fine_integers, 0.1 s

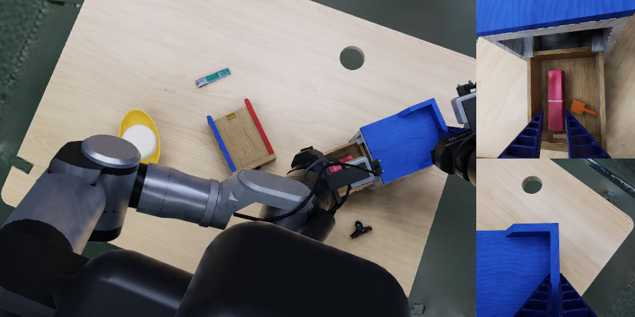R 455 -232 142, 44 39 -81, 66 -75 0, 9. L 332 -75 66, 51 -26 -82, -71 -66 -24, 26. Camera 118 24 1226, 15 6 -99, 35 -94 0
45485,-23229,14171,-26200,-9915,-8402,915,33219,-7524,6636,26872,-12901,9438,2607

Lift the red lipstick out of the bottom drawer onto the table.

45498,-23241,14172,-26213,-9912,-8400,0,33456,-7760,6084,26815,-13016,9535,2623
